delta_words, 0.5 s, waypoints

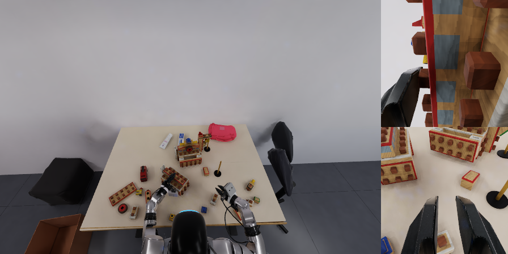R 166 868 352, -63 34 70, 75 1 66, 17. L -95 911 442, 57 -2 82, 1 100 2, 59. Camera 1004, 0 72 70, 100 -1 0

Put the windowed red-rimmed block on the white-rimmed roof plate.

R right 0 open 1 L right 31 up 7 near 25 tipaway 1 cw 3 tipright 1 close 40
